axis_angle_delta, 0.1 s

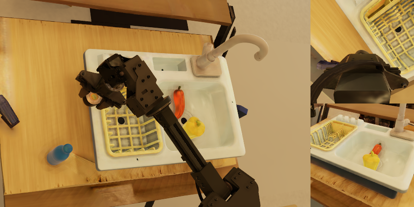R 356 239 142, 1 2 -100, -55 -83 -2, 32. Camera 130 503 829, 26 -48 -83, -12 -87 47

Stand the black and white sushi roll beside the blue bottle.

position: 0.6 4.5 -5.4; rotation: -0.11 0.13 0.99 5.3; gripper: 0.0
